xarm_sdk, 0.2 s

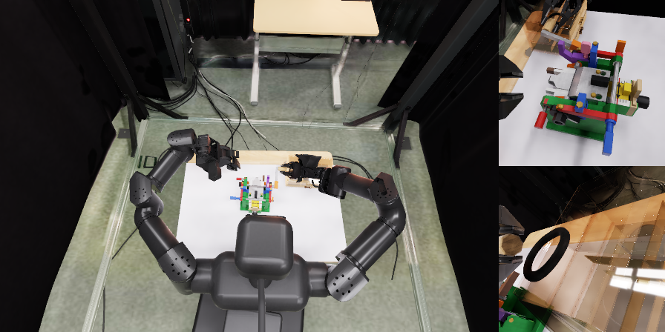R 529 -122 126, 38 70 -61, -87 3 -50, 21. L 493 104 206, -1 -59 -81, -14 80 -58, 15. Camera -88 36 1337, 46 1 -89, 3 -100 1
right.set_servo_cartesian([529.4, -121.9, 126.3, -140.7, 37.8, -65.2])
right.set_gripper_position(168)
left.set_servo_cartesian([492.6, 104.3, 206.3, -144.2, -5.2, -173.8])
left.set_gripper_position(126)

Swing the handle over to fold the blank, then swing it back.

right.set_servo_cartesian([529.4, -121.9, 126.2, -140.8, 37.7, -65.2])
right.set_gripper_position(151)
left.set_servo_cartesian([492.8, 104.5, 206.3, -144.2, -5.2, -173.8])
left.set_gripper_position(123)
